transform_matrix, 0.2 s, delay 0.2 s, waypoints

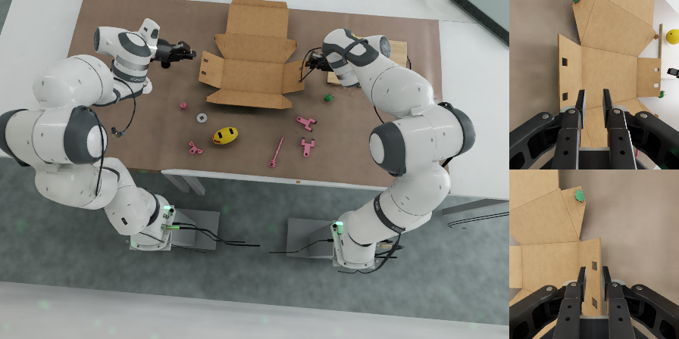R 601 -177 87, 30 54 -78, -2 -82 -57, 22. L 562 279 147, 36 -66 -66, 0 -71 70, 22. Camera -141 -8 1182, 26 1 -97, 8 -100 1
right matrix: 0.954 -0.015 0.299 0.601 -0.183 -0.820 0.542 -0.177 0.237 -0.572 -0.785 0.087; gripper: 0.022
left matrix: 0.932 -0.005 0.362 0.562 0.251 -0.711 -0.657 0.279 0.260 0.703 -0.661 0.147; gripper: 0.022

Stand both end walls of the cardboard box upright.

right matrix: 0.974 0.005 0.228 0.568 -0.174 -0.631 0.756 -0.183 0.147 -0.775 -0.614 0.083
left matrix: 0.941 -0.004 0.339 0.555 0.285 -0.532 -0.797 0.289 0.183 0.847 -0.499 0.077
